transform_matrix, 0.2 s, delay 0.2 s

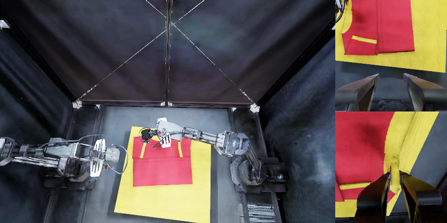R 170 -5 138, 13 -10 -99, 98 17 12, 11. L 3 240 252, 1 -42 -91, -100 -2 0, 40. Camera -170 5 1137, 44 -1 -90, 2 -100 2
right matrix: -0.159 0.978 0.135 0.170 0.980 0.173 -0.099 -0.005 -0.120 0.117 -0.986 0.138; gripper: 0.011
left matrix: 0.014 -1.000 0.008 0.003 -0.908 -0.016 -0.418 0.240 0.418 -0.001 -0.909 0.252; gripper: 0.040

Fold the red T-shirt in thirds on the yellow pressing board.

right matrix: -0.078 0.906 0.417 0.097 0.977 0.152 -0.149 0.002 -0.198 0.396 -0.897 0.213; gripper: 0.000
left matrix: 0.015 -1.000 0.008 0.003 -0.908 -0.017 -0.418 0.240 0.418 -0.001 -0.909 0.252
